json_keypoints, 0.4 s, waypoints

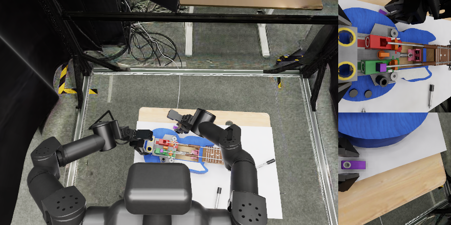R 476 -80 29, 13 35 -93, 94 -34 0, 29. L 349 68 124, -7 -61 -79, -99 11 0, 88. Camera 59 -16 1364, 36 -1 -93, 3 -100 2
{"right": {"points": [459.8, -122.2, 140.1, 452.9, -71.5, 28.9, 498.7, -88.2, 29.1]}, "left": {"points": [357.3, 141.0, 219.0, 295.4, 74.6, 123.7, 402.7, 62.1, 124.0]}}

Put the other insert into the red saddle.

{"right": {"points": [460.8, -118.4, 129.3, 455.8, -68.4, 18.1, 497.6, -83.6, 18.2]}, "left": {"points": [357.3, 141.1, 218.9, 315.9, 72.3, 123.7, 382.4, 64.6, 123.8]}}
